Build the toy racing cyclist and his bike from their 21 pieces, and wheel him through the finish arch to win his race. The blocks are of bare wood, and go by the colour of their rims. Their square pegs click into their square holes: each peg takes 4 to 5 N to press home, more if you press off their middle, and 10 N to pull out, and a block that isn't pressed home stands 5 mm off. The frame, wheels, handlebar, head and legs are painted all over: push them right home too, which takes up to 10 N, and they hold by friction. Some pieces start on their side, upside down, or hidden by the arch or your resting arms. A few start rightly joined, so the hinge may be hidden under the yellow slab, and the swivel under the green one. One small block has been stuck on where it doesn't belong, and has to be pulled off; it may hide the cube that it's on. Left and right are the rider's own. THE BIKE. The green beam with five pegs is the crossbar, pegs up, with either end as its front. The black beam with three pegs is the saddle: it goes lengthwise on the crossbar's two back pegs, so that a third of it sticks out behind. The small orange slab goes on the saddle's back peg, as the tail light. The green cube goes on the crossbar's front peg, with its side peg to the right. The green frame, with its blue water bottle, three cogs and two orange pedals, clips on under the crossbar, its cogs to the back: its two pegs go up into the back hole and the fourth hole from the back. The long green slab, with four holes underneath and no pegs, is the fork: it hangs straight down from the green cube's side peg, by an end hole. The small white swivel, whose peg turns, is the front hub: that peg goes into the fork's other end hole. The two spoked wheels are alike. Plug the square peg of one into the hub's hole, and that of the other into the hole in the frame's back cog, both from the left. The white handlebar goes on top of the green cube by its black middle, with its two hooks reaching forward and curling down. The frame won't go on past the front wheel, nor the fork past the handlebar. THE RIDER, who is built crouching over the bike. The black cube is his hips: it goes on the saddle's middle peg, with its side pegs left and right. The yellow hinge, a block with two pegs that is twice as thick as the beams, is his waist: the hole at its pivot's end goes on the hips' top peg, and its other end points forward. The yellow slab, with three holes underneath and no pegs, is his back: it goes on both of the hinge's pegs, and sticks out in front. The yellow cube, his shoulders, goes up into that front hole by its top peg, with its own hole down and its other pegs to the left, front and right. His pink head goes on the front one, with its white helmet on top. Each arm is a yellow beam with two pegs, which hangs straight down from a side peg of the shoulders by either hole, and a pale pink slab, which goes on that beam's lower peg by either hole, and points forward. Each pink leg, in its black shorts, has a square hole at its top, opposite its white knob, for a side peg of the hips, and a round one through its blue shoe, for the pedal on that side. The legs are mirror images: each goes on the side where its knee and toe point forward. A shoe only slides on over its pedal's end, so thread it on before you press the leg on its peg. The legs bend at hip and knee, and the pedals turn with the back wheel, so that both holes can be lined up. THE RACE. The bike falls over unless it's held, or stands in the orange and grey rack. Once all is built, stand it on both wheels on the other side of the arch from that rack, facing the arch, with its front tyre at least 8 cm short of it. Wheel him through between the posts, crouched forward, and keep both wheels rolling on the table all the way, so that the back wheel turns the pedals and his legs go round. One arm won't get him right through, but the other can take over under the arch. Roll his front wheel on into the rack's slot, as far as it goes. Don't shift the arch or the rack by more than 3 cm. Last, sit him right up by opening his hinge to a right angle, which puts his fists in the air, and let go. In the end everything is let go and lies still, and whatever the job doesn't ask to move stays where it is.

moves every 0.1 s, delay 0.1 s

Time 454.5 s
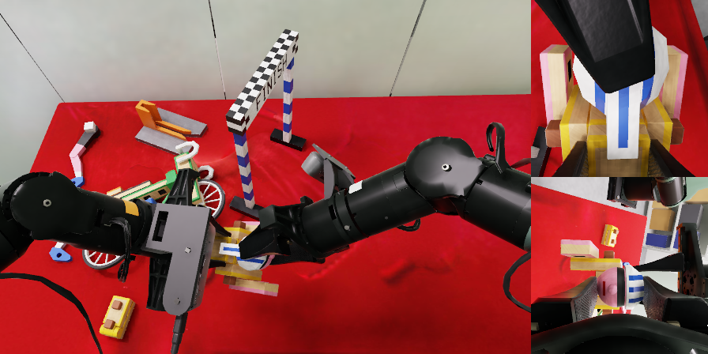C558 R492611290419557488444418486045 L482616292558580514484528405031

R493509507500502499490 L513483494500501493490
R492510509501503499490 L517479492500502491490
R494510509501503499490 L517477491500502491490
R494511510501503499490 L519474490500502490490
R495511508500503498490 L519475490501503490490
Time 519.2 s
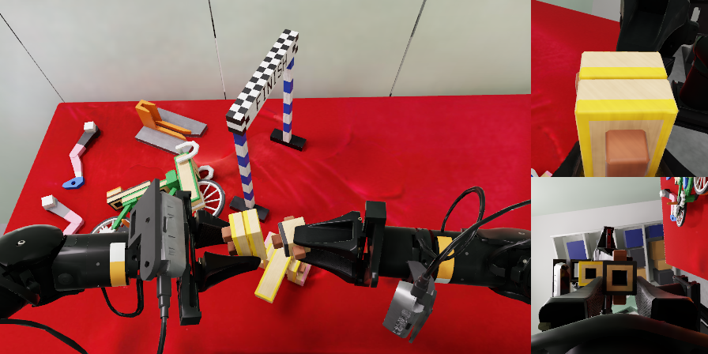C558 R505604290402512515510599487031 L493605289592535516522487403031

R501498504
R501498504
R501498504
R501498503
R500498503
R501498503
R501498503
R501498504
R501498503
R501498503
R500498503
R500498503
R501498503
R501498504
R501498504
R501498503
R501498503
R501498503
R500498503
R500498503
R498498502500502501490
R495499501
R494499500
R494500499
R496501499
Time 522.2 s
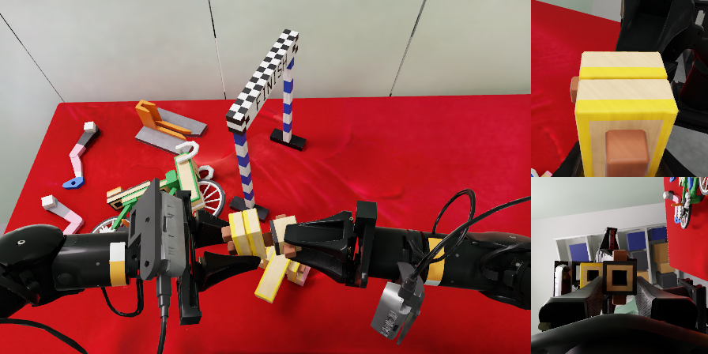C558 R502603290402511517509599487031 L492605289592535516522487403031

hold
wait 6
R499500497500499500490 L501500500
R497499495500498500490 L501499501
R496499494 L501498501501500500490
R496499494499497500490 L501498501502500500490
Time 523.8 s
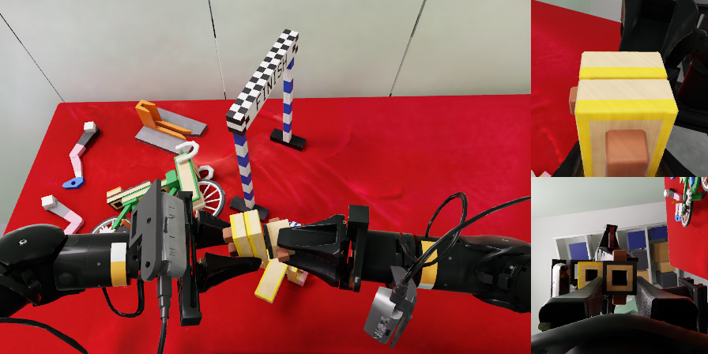C558 R500604289402511517509599487031 L493606289592535516521487403031

R487491472505487503490 L507489497499501496490
R488491474503488503490 L507488498499501496490
R489492475501488503490 L506488500500501496490
R488493474501488503490 L507489498500501496490
R488493472502487502490 L507489497500502496490
R488492471502487503490 L507488496501503496490
R488490470501486504490 L508486494501504495490
R488489472501487504490 L508486496500503495490
R488488473500488505490 L508485497500502495490
R492492482500492503490 L505490499500501497490
R495495491500495502490 L502495500500500498490
R498497498499499501490 L500498502500499499490
R502498505499502501490 L497501504500497500490
R502499506 L497501504
R502499506499502500490 L497502504
R500498501499500501490 L499500502
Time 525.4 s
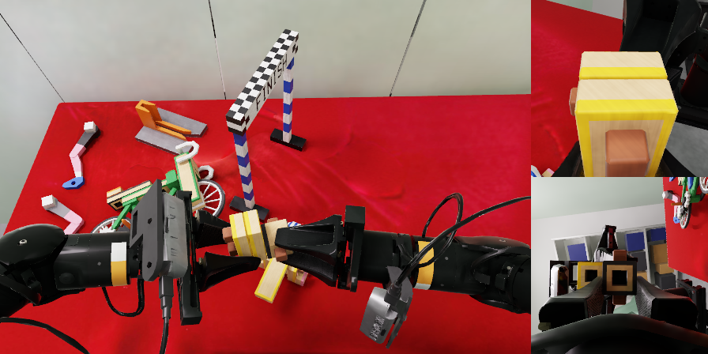C558 R500604289402512517510599488031 L492606289592536516522488403031

R498497497500498501490 L500498501500499499490
R498496497 L500498501
R498497498 L500498501
R499497499 L500498501
R499497499 L500498502
R499497499 L499498502
R499496499 L499498502
R499497499 L500498501
R499497499 L500498501
R499497499 L500498501
R499497499 L499498502
R499497499 L499498502
R499497499 L499498502
R499497499 L500498501
R499497499 L500498501
R499497498 L500498501
R499497498 L500498501
R499497499 L500498502
R499497499 L500498502
R499497499 L500498502
R499497498 L500498501
R499497498 L500498501
R499498498 L500498501
R499498498 L500498501
R499497498 L499498501
R499497498 L499498501
R499498498
R500498498
R500498498
R501499501500501500490 L499502500500500501490
R502500504500502500490 L498505499
R503500506500503500490 L498506499500500502490
R504501507500504499490 L497507500
R503501505500503500490 L498506499
R502501504 L498506498
R502500504 L498506498
R503501504 L498506499
R503501505 L498506498
R502501504 L498506498
R502501504 L498506499
R503501504 L498506499
R503501505 L498506498
R503501504 L498506498
R502501504 L499506498
R502501504 L498506499
R503501504 L498506499
R503501504 L498506498
R502501504 L498506498
R502501504 L498506498
R503501504 L498506498
R503501505 L498506498
R503501504 L499506498
R503501504 L499505499
R503500504 L499505499
R503500504 L499505499
R503500504 L499505499
R503500504 L499505499
R503500504 L499505499
R503500504 L499504499
R503500504 L499504499
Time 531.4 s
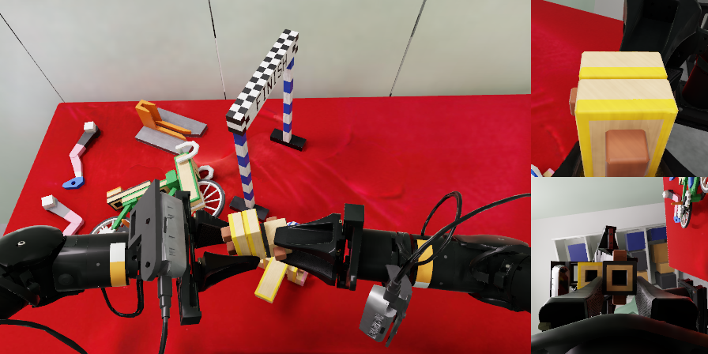C558 R500604290402511517509599487031 L492606289592535517523487403031

R502500504 L499504500
R503500504 L499503500
R502500503501501500490 L500502500
R500500501 L500500500
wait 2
R501499502
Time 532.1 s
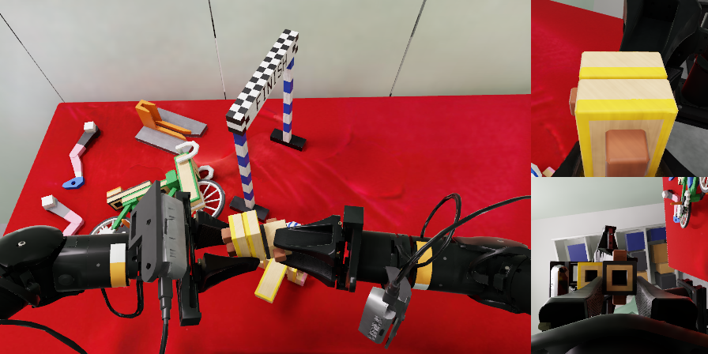C558 R499604289402512517509599487031 L492606289592536517522488403031

R501499502
R501499502
R501499502
R501499502
hold
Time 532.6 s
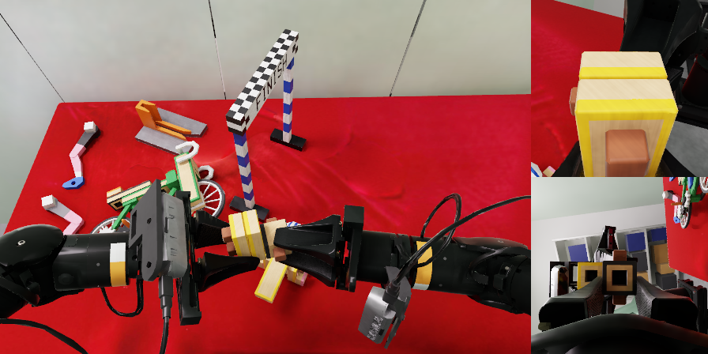C558 R500604289402511518509599487031 L492606289592536517522488403031

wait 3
R500500501 L501500500500500499523
R500500500 L501499499500500499523
L501500499500500499518
R498500495
R498500493500497500490
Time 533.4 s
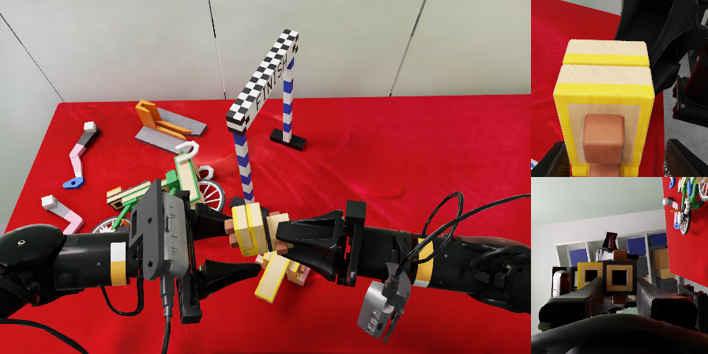C558 R500604291403511521509599487031 L492607290591537518523488404052

R497500493500497500490 L501498499
R497500493499497500490 L497496499
R497500492499496500490 L494495498
R497500492499496500490 L485492496
R497500492500496500490 L477490494
R499497499500499500490 L477491494502502500500
R501495506501501500490 L480493494504503502500
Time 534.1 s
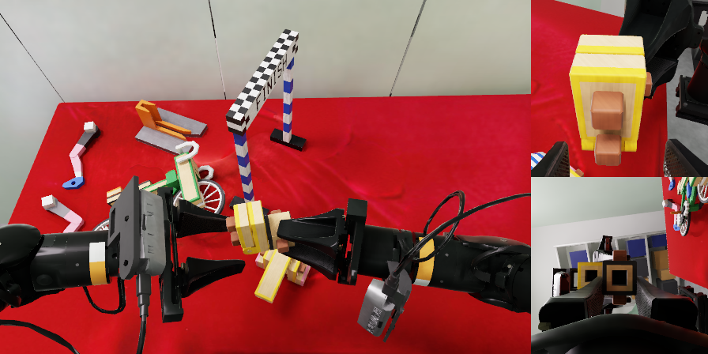C558 R501604292403511522509599487031 L485604290591536520525490404052

R508488522503507500490 L493499501512503504500
R514481536504512499490 L503503508518503506500
R517479539503513499490 L513507516529504509500
R517480536503512500490 L519511521534504512500
R510487522502507500490 L522515523537505515500
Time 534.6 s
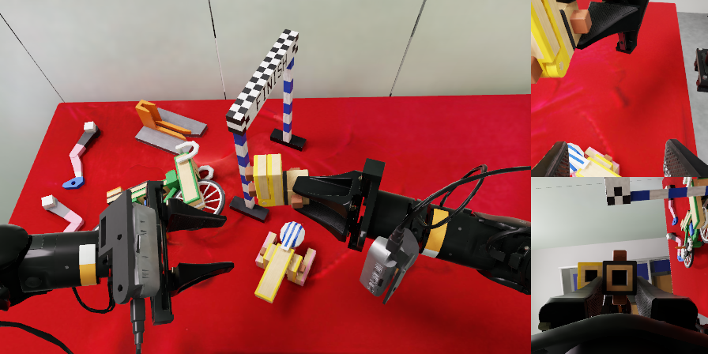C558 R506599306408511538507599490031 L485606291588541524520514403052

R504492510501503500490 L523518522538505518500
R499495501 L522521518538506520500
R497496498 L520524515537507522500
R496496496 L518526511534509524500
R496496496 L516527507533511526500
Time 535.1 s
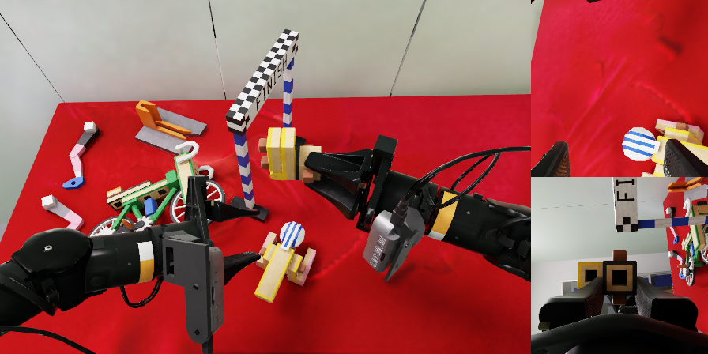C558 R509597311411511545507599491031 L494618298576550540494568427052

R496497496 L513527503531513527500
R495497495 L511527500530514528500
R495497495 L509526497529515528500
R495497495 L507525495529517529500
R495497495 L505523494528519529500
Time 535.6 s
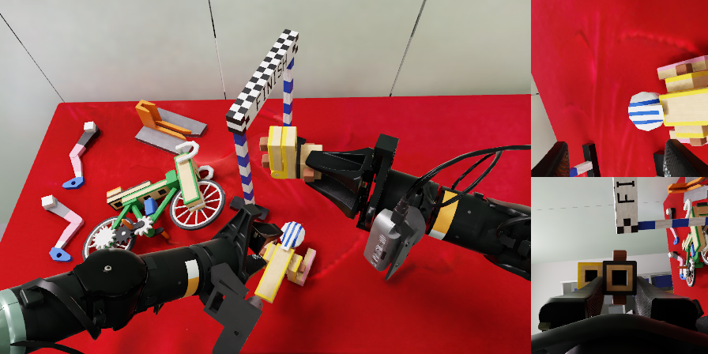C558 R510597311411511545507599491031 L497630297562561549451579464052

R495497495 L505521494528520530500
R495497495 L503520493527520531500
R495498495 L501519492526519531500
R496499495 L498519491524518531500
R497499496 L496518490523519532500
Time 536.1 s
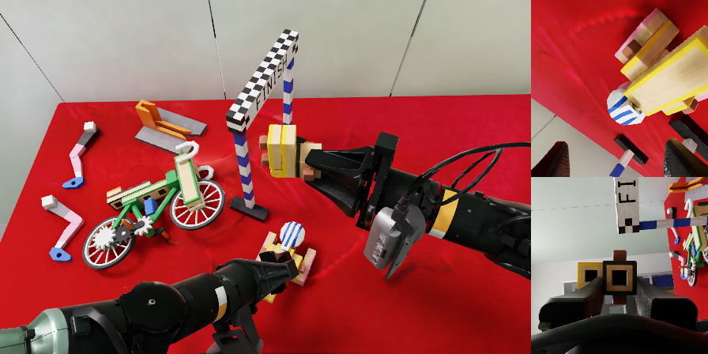C558 R510596312411510545507599491031 L497638294551566555418558507052

R497499496 L494516489521519531500
R497499496 L493515488519518531500
R497499496 L494512489516515526500
R497499496 L494509491513513522500
R498499497 L496506494508509515500
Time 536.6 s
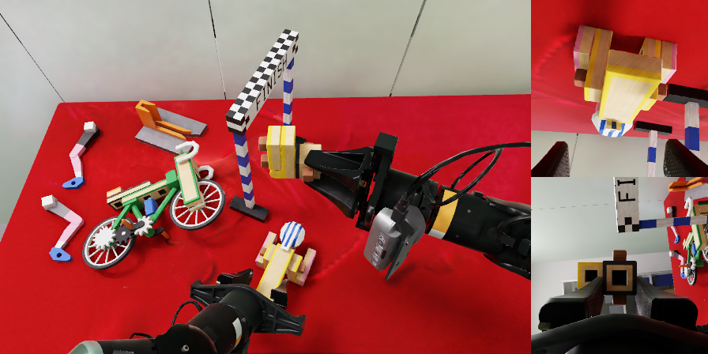C558 R509596311411510544507599491031 L494644289538569562409514540052

R498499497 L498504496505506510500
R498499497 L500503498502503505500
R498499498 L501502499501501503500
R498499498 L502502499
R498499498 L502502499
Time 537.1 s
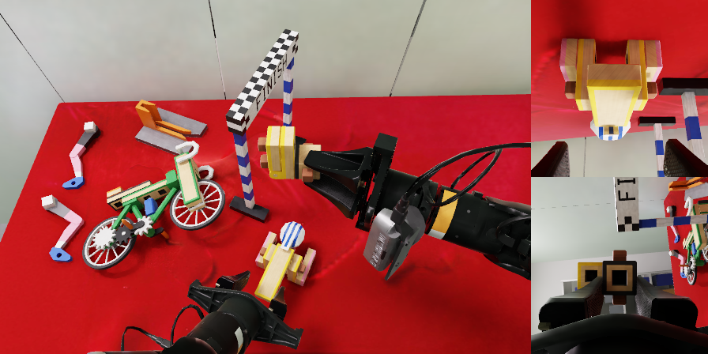C558 R509596311411510544507599491031 L493645289535569564411502546052

R498499497 L502502499
R498499497 L501502499
R499499498 L501502499
R499499498 L501501499
R499499498
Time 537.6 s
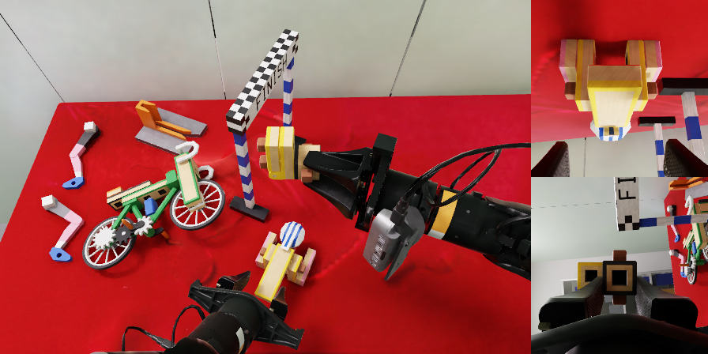C558 R509596311411510544507599491031 L493645289534569564411502546052

hold
hold
hold
hold
hold
hold
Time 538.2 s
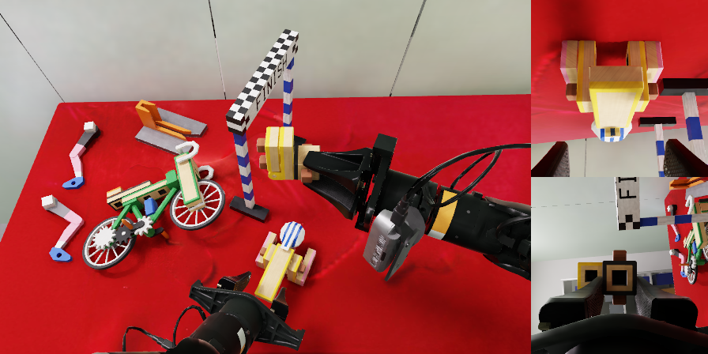C558 R509596311410510543507599491031 L493645288534569564411501546052

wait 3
L501501501
L501503502
L503508506
L505512509
L508515512
L509515514
L509515514
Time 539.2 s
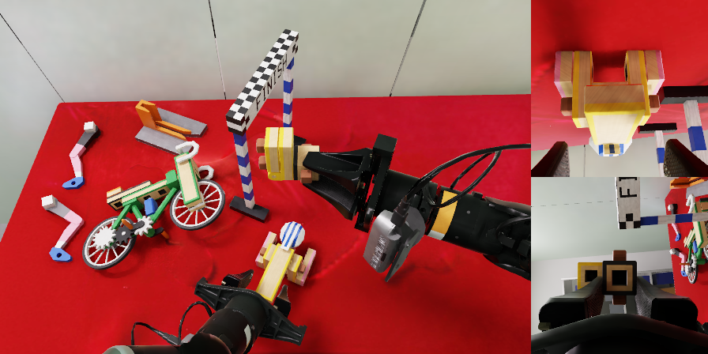C558 R509596311410510543507599491031 L494650291532570564411499546052

L510514514
L508510510
L506507507
L504503504
L503501502
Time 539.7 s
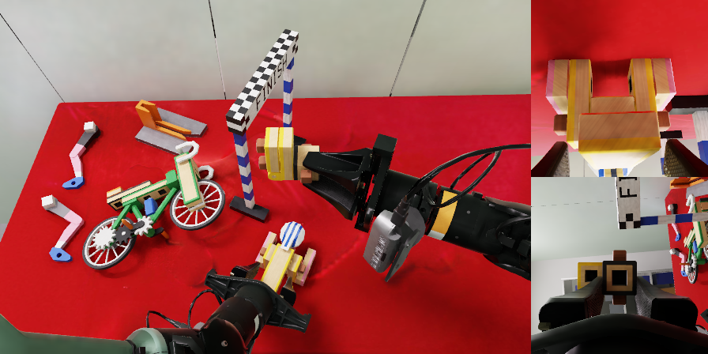C558 R509596311410510543507599491031 L496655295533570564411499546052

L503500501
L502500500
hold
L502500500499500499460
L502500500499500499460
L501500500499500499463
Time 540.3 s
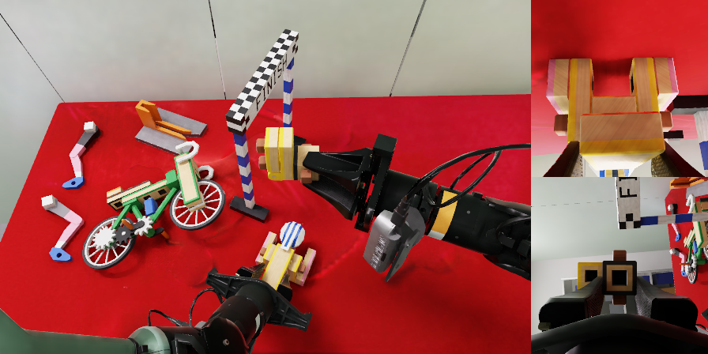C558 R509596311410510543507599491031 L496655296533569564411500546034

L501500500499500499471
L501500500499500499471
L501500500499500499471
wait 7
L500496499
L500491499
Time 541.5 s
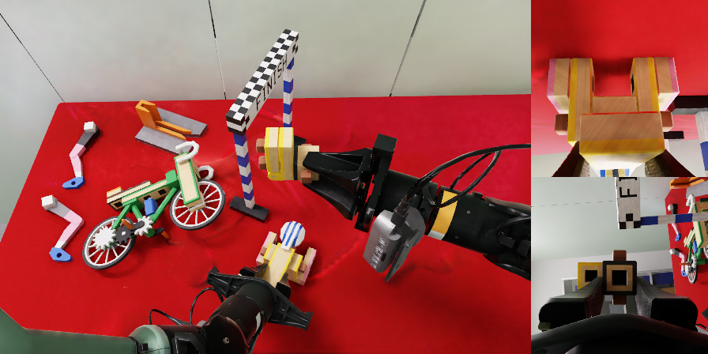C558 R509596311410510543507599491031 L497655296533569564411500546031

L499483497
L499474496500499499490
R505498502500505501490 L501471499498497494490
R510495505500509502490 L502472501496496491490
R525495512497520505490 L506473504491494483490
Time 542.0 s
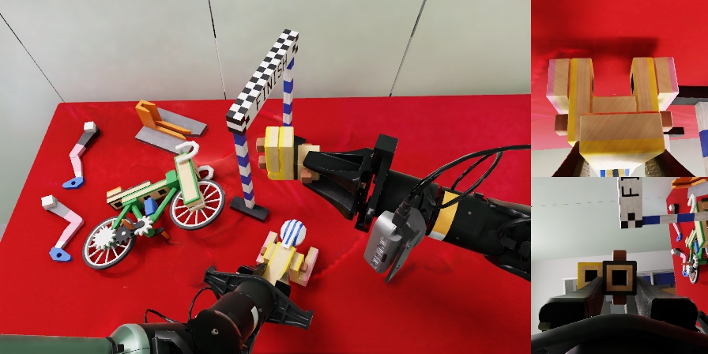C558 R509595310411509545506599492031 L497648294535571561411506545031

R539496518494529507490 L511472507487493476490
R553505519488535508490 L515464510484493469490
R562513518483537509490 L516457512482492464490
R561527514476534508490 L511455511480492462490
R557536510471531507490 L506455510479492461490
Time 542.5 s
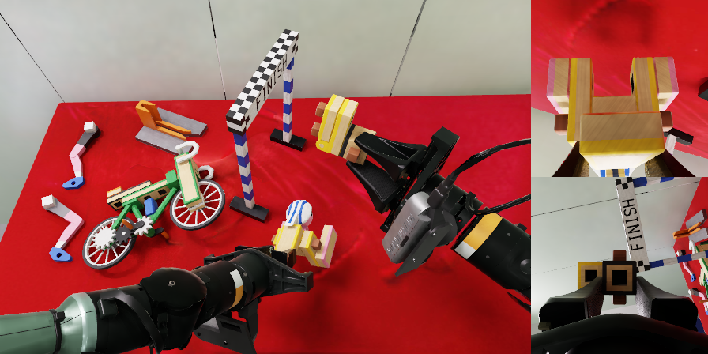C558 R529594316438509578486597478031 L502634300558563552419551529031

R544546497466524504490 L498460506478493461490
R533553486463517501490 L493463503476493462490
R521557470460510500490 L489465498476493462490
R514554461460507501490 L487466493476493462490
R501546448459502505490 L484466491478493463490
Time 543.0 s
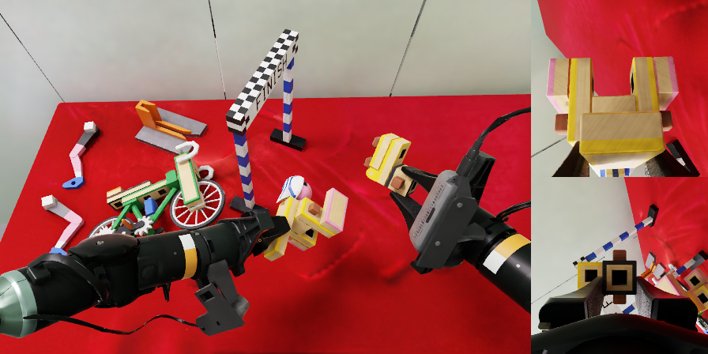C558 R542611311457544579474578443031 L499622302578543545451587501031

R490540440459498510490 L483465492479492463490
R475526430460491515490 L483467494483492468490
R463514423462485518490 L485470496488493473490
R457495426467482521490 L489477498492495481490
R455482431470481523490 L492483499495497486490
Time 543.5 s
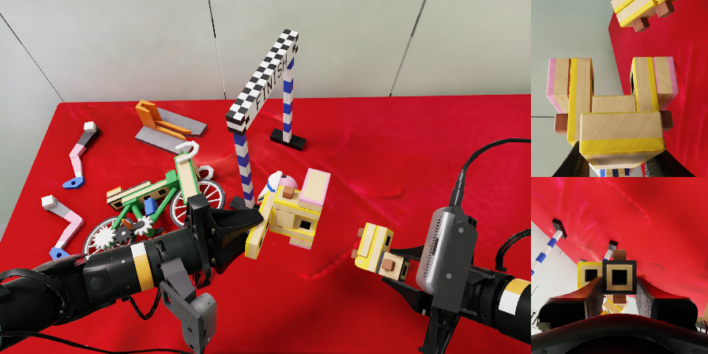C558 R535622285443570542471531410031 L493612299586519546491597476031

R454466459473487525490 L496488499497498491490
R453454483475493527490 L498491499499499494490
R458451511478501525490 L499492500500499496490
R463454526480505523490 L500493500500499497490
R472467529484505518490 L500493499500499497490
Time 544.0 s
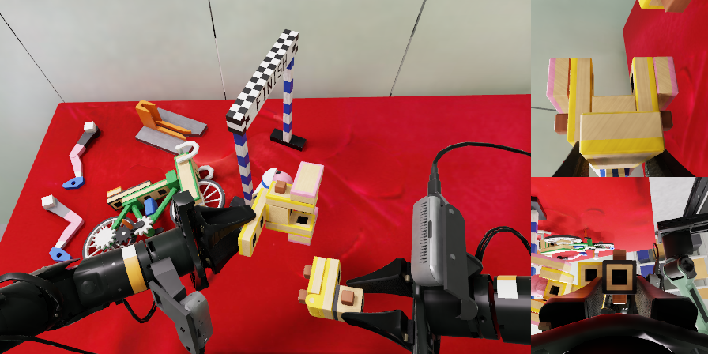C558 R518607275417554513477487404031 L491610299587514548498596473031

R478478526488503513490 L500493500500499497490
R484492521493500508490 L499494500
R487499518497499504490 L499494500
R491503512 L500494500
R494503509 L500495499
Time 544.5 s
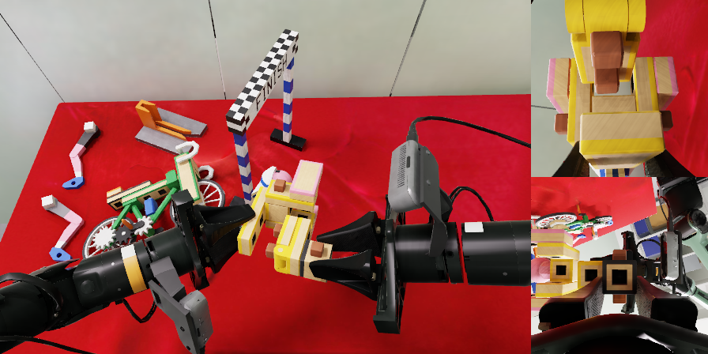C558 R510601285411544511474471408031 L491610299587514548499596473031

R496502505 L500495499
R497500502 L500495500
R497499501 L500495500
R498499501 L500495499
R498500500 L500495499
R498500500 L500495499
R498500500 L500495499
R498500500 L500495499
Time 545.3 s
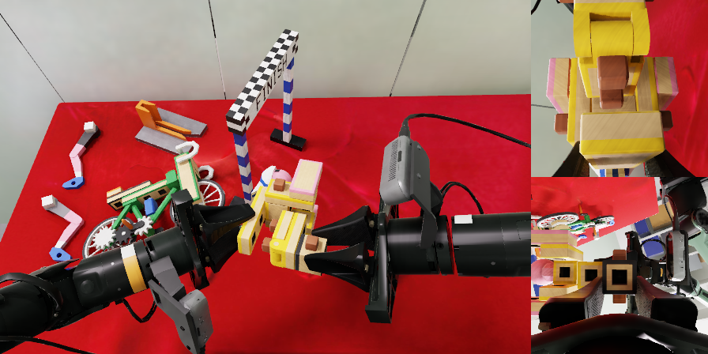C558 R509602287411544511474470408031 L491609299586514548500596473031

R498500500 L500496499
R498500500 L500497499
L500498499
hold
hold
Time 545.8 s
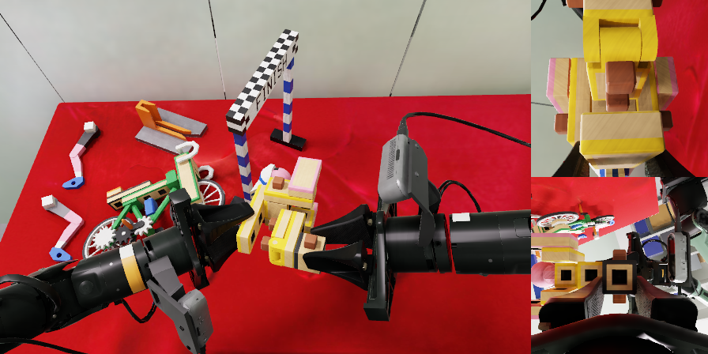C558 R509602288411544511474471408031 L491609299586513549501596473031

hold
hold
hold
hold
hold
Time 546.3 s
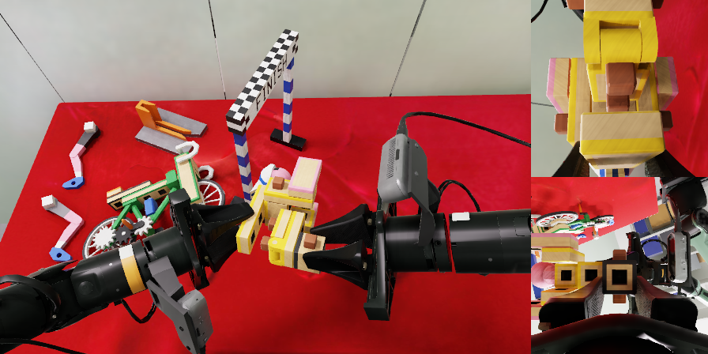C558 R509602287411544510475471408031 L491608299586512549501596474031

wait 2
R498501501500500502490
R497502502500500504490
R496503503500500504490
R496505502
R496505502
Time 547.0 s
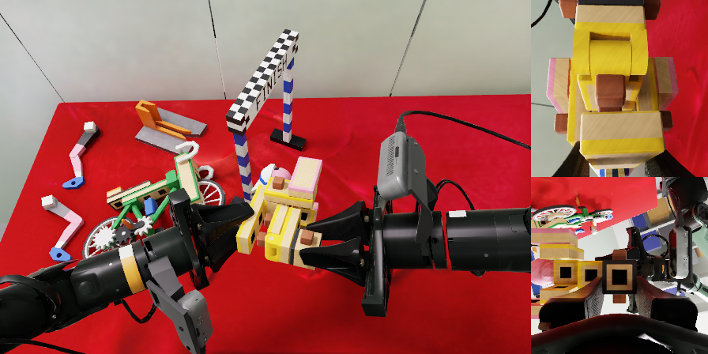C558 R508601289409540511476470408031 L491608299586512549501596474031

R496505502
R497505502
R497504502
R497503502
R497502502
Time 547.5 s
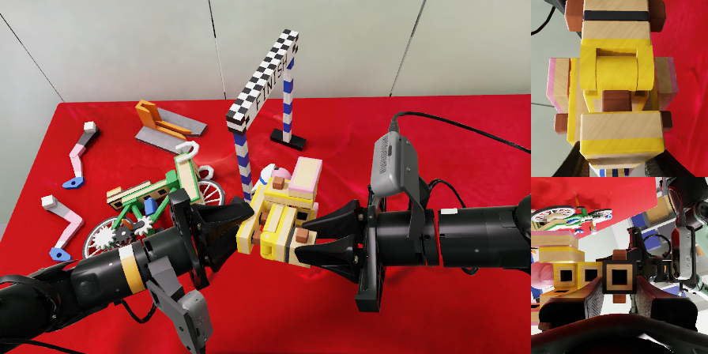C558 R506602289409540510476469408031 L491608299586512549501596474031

R498502501
R499501501
hold
hold
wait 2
R498499500 L502500499
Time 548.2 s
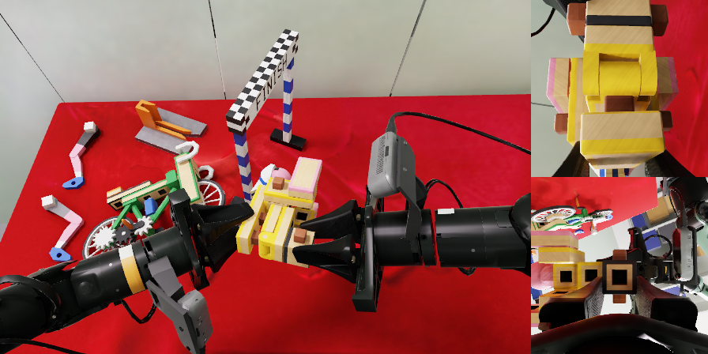C558 R506603290409540510476469408031 L491608299586512549501596473031

R497497500 L503500497500502500490
R497497500 L503498497501502500490
R498498500498501500490 L503497497502502500490
R495496501500500501490 L507496490503506499490
R491494501502499501490 L512494483502509498490
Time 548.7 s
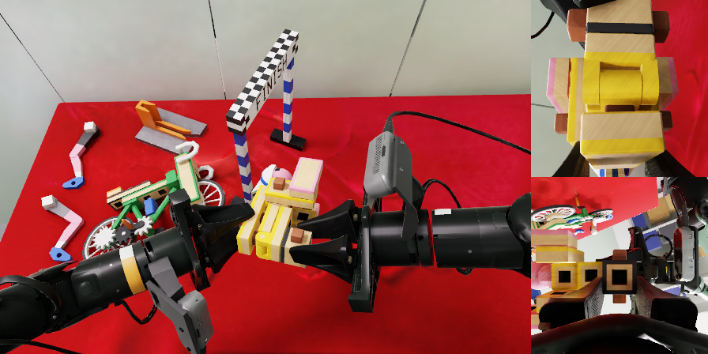C558 R505602289409540511476470408031 L491608299587512549502596473031

R488492500500499503490 L516488475505513497490
R485490499497499504490 L521482467509517495490
R486488498499498504490 L523481464508518494490
R487486498502497505490 L524481461506519493490
R488487497501497505490 L524482460508520495490
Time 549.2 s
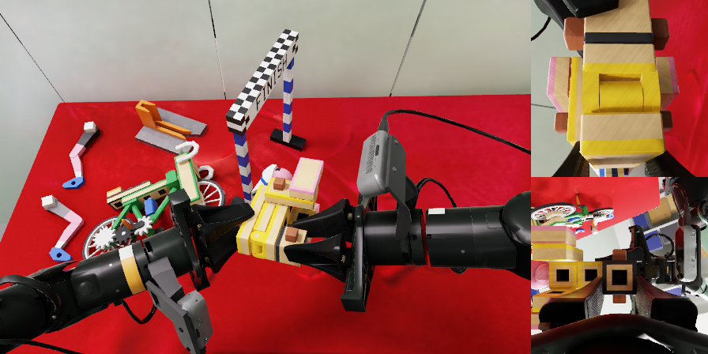C558 R504602290409541511475471408031 L491608299587512549502596473031

R488489496499496504490 L524482459510520496490
R487487493500495505490 L525479457509521494490
R486484490501494506490 L526476455508522492490
R487484494500496506490 L525477458506520492490
R488483499499498506490 L524477461505519491490
R489485501499500505490 L523480463506518493490
R491488504498501505490 L522483465507517495490
R493492501499500503490 L516489476505512497490
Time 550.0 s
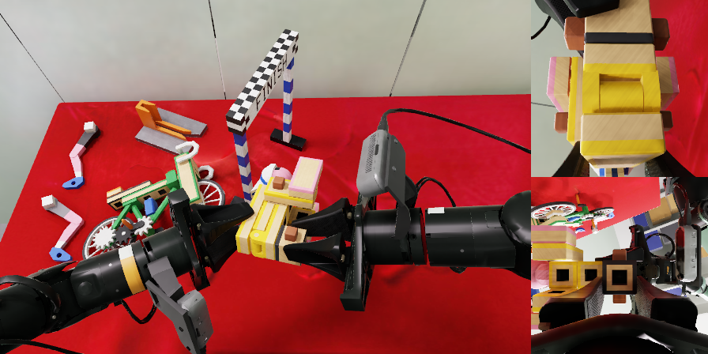C558 R503602290409541511475471407031 L491608299586512549502596473031

R496495498500499502490 L509495488502507499490
R499498500500500500490 L501501498500501501490
R503502501500501499490 L494507509498496502490
R503504501 L494508509498496503490
R503504501 L494508508498496503490
R501502500 L498505503499498502490
R499501499499500500490 L501502499500501501490
L501503500
L500503501
L500503500
L501503500
L501503500
L500503500
L500503501
L500503501
L500502501
L500503501
L500503500
L501502500
L501502500
L501503500
L500502501
L500502501
L500502501
L500502500
L501503500
L501502500
L500502500
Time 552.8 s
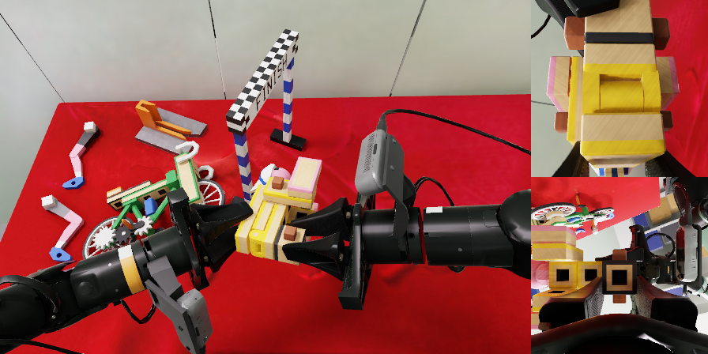C558 R503602290409541511475470408031 L491608299586512549502596472031

L500502501
L500502501
L501502500
L501502500
R501500500500500500523 L501502500
R501500500500500500523
R500500500500500500518
hold
L500502501
hold
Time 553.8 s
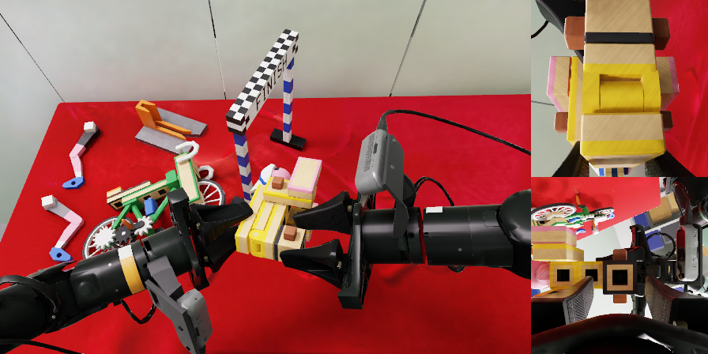C558 R503602290409541512475470408052 L491608299586512549502596472031

R504499499
R507497499
R515493496
R522489494
R527489497501500499500 L504504506502499504490
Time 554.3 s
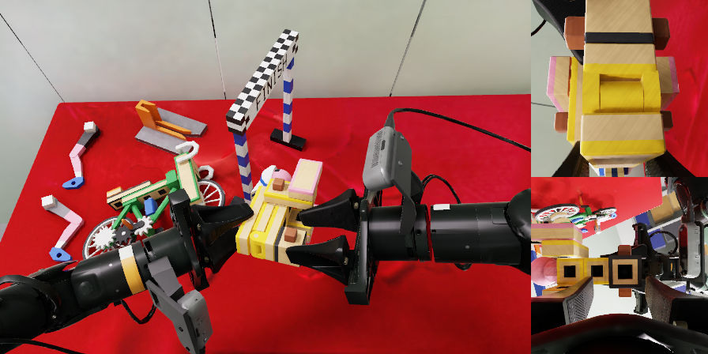C558 R506602291410541513473469409052 L491609299586513549501596472031

R528491501501503499500 L508507510503499508490
R531494515502509499500 L516517524507499518490
R533498527502514498500 L523525534510498526490
R542502538501520497500 L528534540513499535490
R550504544501524497500 L529539542515499539490
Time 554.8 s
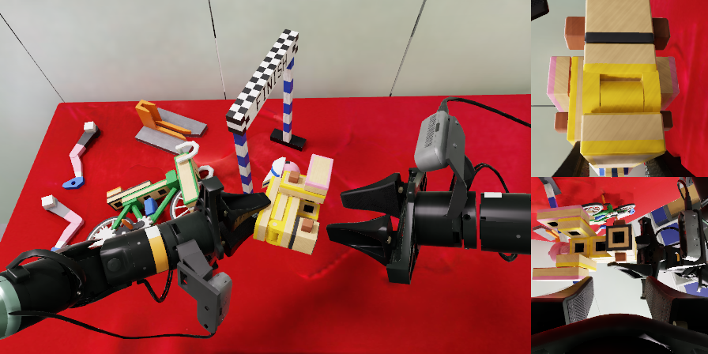C558 R519600298413542525461469414052 L497615307582527551481596479031

R560506545500527497500 L528540540516500541490
R565507544500528496500 L526539538517501542490
R567508537500527496500 L523536533517502542490
R567509532499526496500 L521534530517503543490
R557508523499521497500 L518530524517503543490
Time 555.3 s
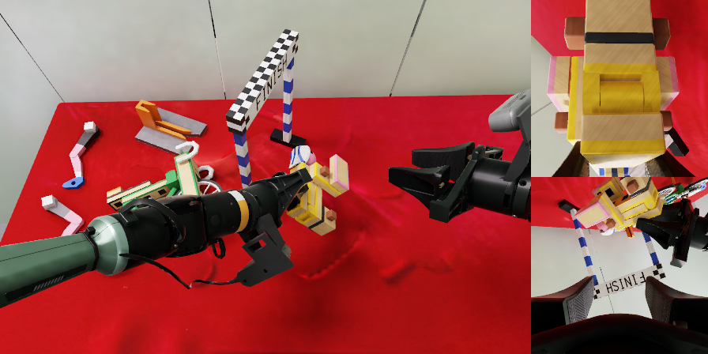C558 R543602317430545556430469436052 L508633324557558558430571498031

R547508516499517497500 L516527519516503543490
R531505508500510497500 L512522512514502540490
R519504504500506497500 L509518508514502539490
R509503501500502497500 L504513504511502533490
R505503500 L500509503509501527490
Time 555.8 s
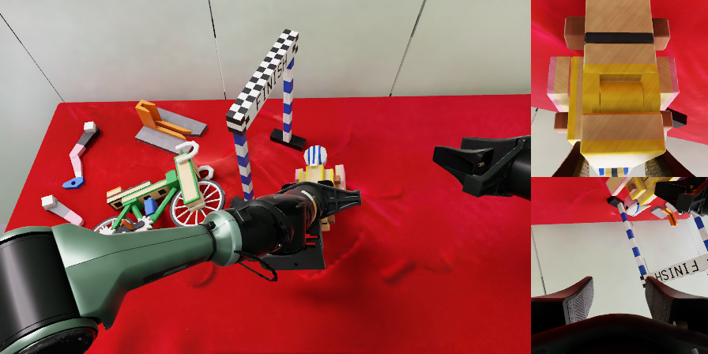C558 R558604323444546568417470452052 L516645330525570567403523512031

R503502500 L497510502507500518490
R502502500 L495512502505500511490
R502502499 L495513503504499506490
R502502499 L495513503503499504490
R502502500 L495510502503499503490
